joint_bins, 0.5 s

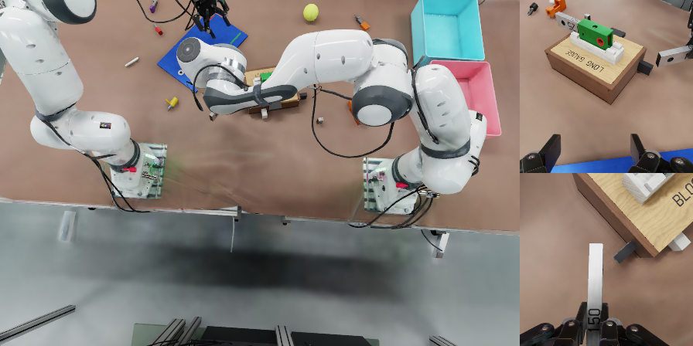R joints 65 48 15 -69 -21 111 114, 224 177 117, 10 -10 -99, -50 -87 3, 15. L joints 2 31 -22 -99 -29 110 125, 510 202 162, -44 -52 -73, -76 65 0, 73. Camera -246 9 1035, 22 1 -98, 6 -100 0

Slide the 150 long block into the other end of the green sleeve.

127 129 114 142 140 104 180 0 128 128 128 128 128 128 128 222
